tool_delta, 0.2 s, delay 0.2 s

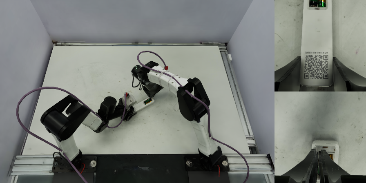R 77 901 507, 35 91 21, 53 0 -85, 0. L -27 927 433, 77 41 49, 54 -1 -84, 36. Camera 945, 0 86 51, 100 1 0

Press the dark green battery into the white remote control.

R482502500499500500500 L500500500500500500464
